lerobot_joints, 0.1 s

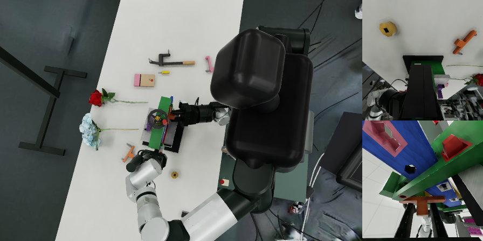R joints -18 -12 60 -57 -45 -74 9, 285 -16 186, 88 36 32, 0 67 -74, 30. L joints -86 72 -101 -102 102 32 -39, 324 171 170, 0 -39 -92, 100 -1 0, 22. Camera 198 234 1250, 5 -22 -97, -98 -22 0
{"right_j1.pos": -18.4, "right_j2.pos": -12.4, "right_j3.pos": 59.7, "right_j4.pos": -56.6, "right_j5.pos": -44.8, "right_j6.pos": -73.8, "right_j7.pos": 9.1, "right_grip.pos": 35, "left_j1.pos": -86.0, "left_j2.pos": 71.5, "left_j3.pos": -100.9, "left_j4.pos": -102.0, "left_j5.pos": 102.0, "left_j6.pos": 31.5, "left_j7.pos": -39.5, "left_grip.pos": 25}

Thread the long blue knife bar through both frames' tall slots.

{"right_j1.pos": -18.4, "right_j2.pos": -12.4, "right_j3.pos": 59.7, "right_j4.pos": -56.6, "right_j5.pos": -44.8, "right_j6.pos": -73.8, "right_j7.pos": 9.1, "right_grip.pos": 36, "left_j1.pos": -82.7, "left_j2.pos": 71.0, "left_j3.pos": -98.7, "left_j4.pos": -99.2, "left_j5.pos": 107.3, "left_j6.pos": 30.8, "left_j7.pos": -32.4, "left_grip.pos": 0}
